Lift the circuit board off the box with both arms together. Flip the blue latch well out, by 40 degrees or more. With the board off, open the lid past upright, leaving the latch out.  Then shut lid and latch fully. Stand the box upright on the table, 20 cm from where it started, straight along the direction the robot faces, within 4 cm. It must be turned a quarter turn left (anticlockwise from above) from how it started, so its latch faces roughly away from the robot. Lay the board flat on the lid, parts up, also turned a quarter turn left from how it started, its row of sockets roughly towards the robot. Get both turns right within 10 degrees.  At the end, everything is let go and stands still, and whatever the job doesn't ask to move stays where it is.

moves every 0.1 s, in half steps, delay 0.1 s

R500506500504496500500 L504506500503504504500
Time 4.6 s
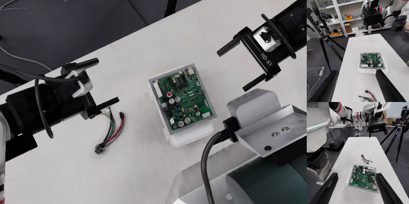C579 R542641293423539450448505585086e629635278 L472642289578540548546514412087e430620195

R499510502509494500500 L507510499505508507500
R499518502512490502495e517476518 L514516499507512508500
R499524502517486502495e521468525 L519522499510516512500
R501524503516488499500 L516520499510516512500
R498522504517488502495 L516518499510516512495
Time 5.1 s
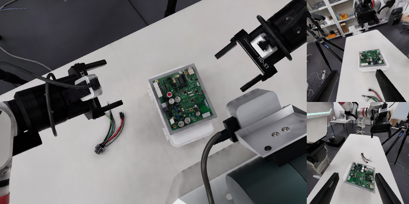C579 R541645293427545449440494580082e631631281 L476647288580544542534525409087e431621197

R498522504517486502495e511474522 L519522499510516512495
R499524502517486502500e517466527 L519524499510516512500
R501524503518486500494 L517522498510516512500
R498524504518486500495 L519522499511516513500
R498524504519486503500e507476522 L518522500511518513500
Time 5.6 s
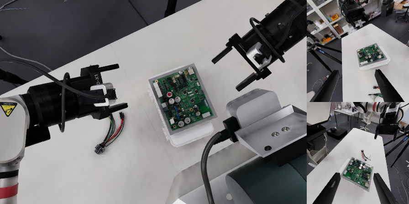C579 R541652294432552448431480569073e632627286 L480653288579550535516537409083e431623201

R498524504519486503495e512468524 L519522499510518512495e495494518
R501524503518488500495 L519522499510516512495e494492515
R500524504518488500500 L517524498510516515500
R499514502511492501500e506474519 L511512501507510508500
R499514502511492501495e507470522 L513510500506510506500
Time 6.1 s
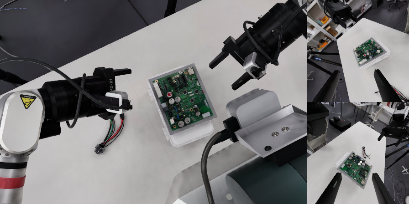C579 R541657295437558449425468557069e632624290 L484658287578556528499546411078e431623205

R500522504515488501495 L517518498510516512500
R498524504517486502500 L520524497510518515500
R498522504519486503495e497488514 L519522499511518513495
R498524504519486503495e498484517 L519522499510518512495e498494517
R500524504520486501500 L519520499510516512500e495492518
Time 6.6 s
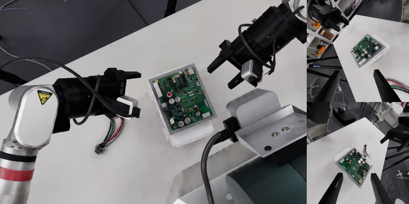C579 R540663296441565451419458542061e632620293 L489663287576562521480553418074e432624209

R498524504520486501494 L516522499510516515500
R498522504520486501495 L519522499511518513500
R496522503517486502500 L522520498511518513500
R496522503517486502495 L520522497511518513495
R496524503519486503495e497494510 L520522497511518513495
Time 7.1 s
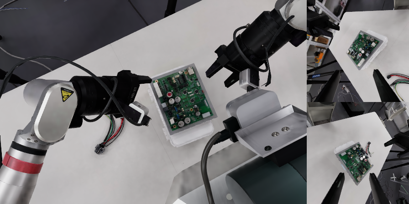C579 R541670297447573456415452523054e631620295 L493669287570569517461557428072e433624213

R496522503519486503500e498494508 L519522499510516512500
R500524504517486502495 L521520500511518513500
R496522503517488502495 L519520499511518513500
R496520503517488502500 L519518499508516511500
R497512501512490504500 L514512499505510507500e498494512
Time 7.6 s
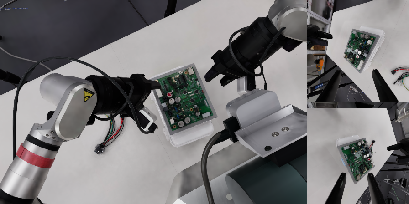C579 R540676298450578462415448504047e630620295 L497675286564576514444558440070e434625217

R497512501510492503495 L512510499506510506495e497494510
R497514501511492501495 L508512498507510508495
R497514501511492501500 L512514499507510508500
R497512501510492503500 L513512500508510506500
R496510500508494502500 L512510499506508506500
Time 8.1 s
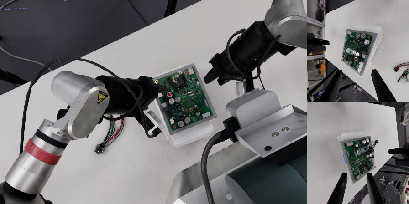C579 R540679298451581466416446492043e630621295 L500678286559579513435557449065e435625219

R498508499506496501500 L509506500503506504500
R498506499506496501495 L509504500503506504500
R498508499506496501495 L507508499504506505500
R498510499504494500500 L508508498504506505500
R498508499504494500500 L507506499504506505500
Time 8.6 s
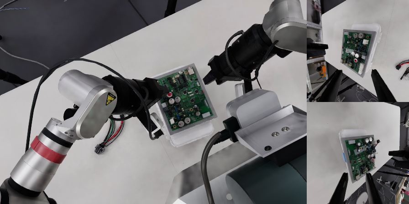C579 R539682298452582469417446486039e629622295 L501680286557581513430556455065e436626220

R499506502506496501500 L507504499503506504500
R500506500 L507504499503506504500
R499506497504498502500 L506506501503504504500
R498506499504496502500 L505504498504504502500
R498506499503496499500 L505504498502504501500
